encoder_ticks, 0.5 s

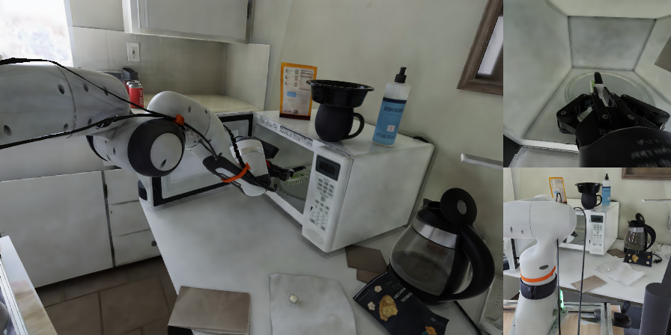R joints 6 92 -5 -27 -123 160 -46, 934 61 103, 94 -21 -27, -22 -98 1, 20. Camera 66 -495 542, 70 60 -39, 68 -73 8
2114,3097,1989,1744,646,3867,1519,20

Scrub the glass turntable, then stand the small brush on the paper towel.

2110,3060,1951,1680,643,3864,1572,0
